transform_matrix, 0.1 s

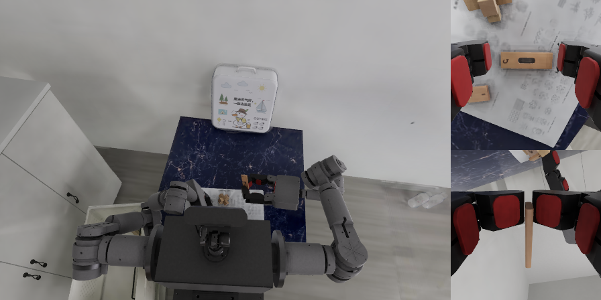R 389 -90 136, 16 97 -17, -94 20 28, 1. L 275 47 43, 11 -23 -97, -94 -34 -2, 106. Camera -156 -29 1333, 54 2 -84, 4 -100 1
right matrix: -0.303 -0.939 0.159 0.389 -0.114 0.202 0.973 -0.090 -0.946 0.277 -0.168 0.136; gripper: 0.001
left matrix: 0.327 -0.939 0.105 0.275 -0.911 -0.342 -0.229 0.047 0.252 -0.021 -0.968 0.043; gripper: 0.106

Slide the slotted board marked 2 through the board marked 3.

right matrix: -0.303 -0.939 0.161 0.389 -0.115 0.204 0.972 -0.091 -0.946 0.276 -0.170 0.136; gripper: 0.000
left matrix: 0.329 -0.938 0.107 0.274 -0.910 -0.345 -0.230 0.046 0.253 -0.022 -0.967 0.041
